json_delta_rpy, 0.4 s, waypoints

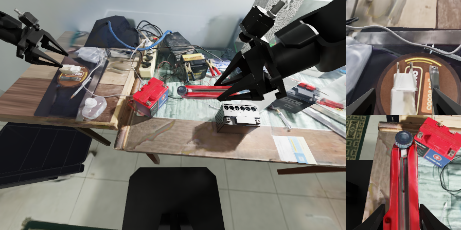R 389 -88 202, 1 68 -73, 100 0 1, 35. L 620 432 106, 6 -64 -76, -100 -3 -6, 59. Base. Camera 217 26 399, 49 -3 -87, -1 -100 2

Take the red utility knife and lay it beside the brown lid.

{"right": {"rotation": {"roll": 0.0, "pitch": -0.1, "yaw": 0.0}, "grip": 0.00}, "left": {"position": {"x": -90.6, "y": -111.4, "z": 54.0}, "rotation": {"roll": -1.2, "pitch": 1.3, "yaw": -0.9}, "grip": 0.60}}
